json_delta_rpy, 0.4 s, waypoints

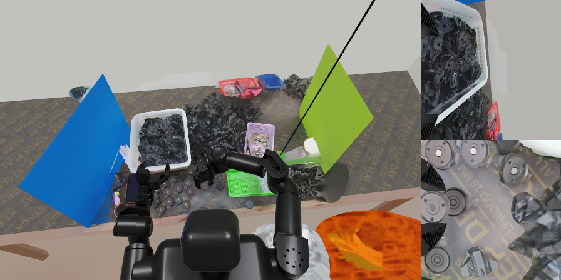R 431 16 45, 0 0 -100, 21 -98 0, 42. L 480 228 229, 96 -14 -24, -15 -99 0, 94. Camera -84 1 1217, 56 -2 -83, -5 -100 -1

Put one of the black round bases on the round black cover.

{"right": {"position": {"x": 16.2, "y": 10.9, "z": -23.0}, "rotation": {"roll": 0.2, "pitch": -0.2, "yaw": -0.4}, "grip": 0.29}}
